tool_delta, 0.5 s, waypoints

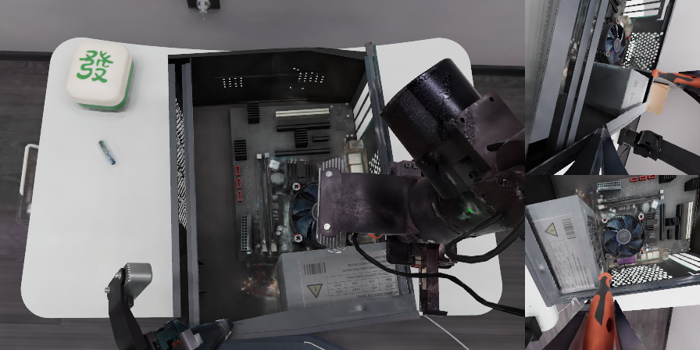R 144 471 79, -10 99 3, 7 -2 100, 22. L -37 526 -27, 73 55 41, 47 -83 28, 0. Camera 706, 1 96 27, 100 -1 0

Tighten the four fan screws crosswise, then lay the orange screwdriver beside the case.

R499501503500500501478 L502477502509501501500
